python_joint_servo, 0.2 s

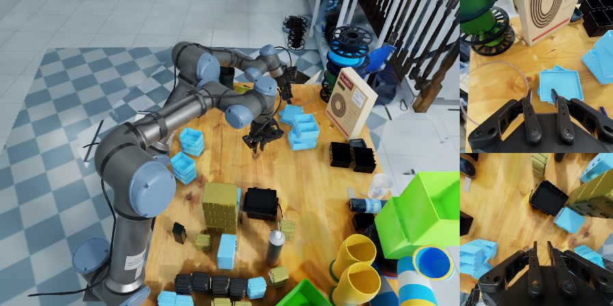R joints -41 -115 -73 -83 90 114, 540 152 248, 0 0 -100, -92 -40 0, 25. L joints -46 -137 -72 -45 64 56, 756 653 76, 48 -14 -87, -28 -96 0, 46. Camera 426 -635 1159, 0 64 -77, 100 0 0
right.servo_j([-0.720, -2.006, -1.266, -1.443, 1.571, 1.991])
right.gripper.move(0.025)
left.servo_j([-0.794, -2.391, -1.256, -0.790, 1.120, 0.979])
left.gripper.move(0.046)

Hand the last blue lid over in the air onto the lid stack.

right.gripper.move(0.024)
left.servo_j([-0.796, -2.369, -1.240, -0.828, 1.120, 0.977])
left.gripper.move(0.045)
